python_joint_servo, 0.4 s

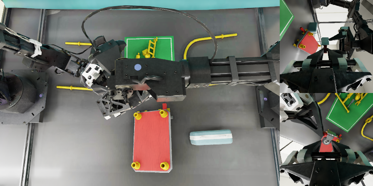R joints 3 34 -34 2 89 62, -40 49 173, -3 3 -100, 52 -85 -4, 35. L joints 23 11 58 -125 77 72, -15 84 165, -49 -87 0, 1 -1 100, 11. Camera -134 3 680, 23 5 -97, 2 -100 -4
right.servo_j([0.055, 0.585, -0.599, 0.031, 1.560, 1.081])
right.gripper.move(0.035)
left.servo_j([0.403, 0.193, 1.017, -2.177, 1.344, 1.263])
left.gripper.move(0.011)

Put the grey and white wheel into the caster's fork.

right.servo_j([0.035, 0.580, -0.591, 0.027, 1.560, 1.075])
right.gripper.move(0.000)
left.servo_j([0.404, 0.193, 1.017, -2.182, 1.345, 1.265])
left.gripper.move(0.000)
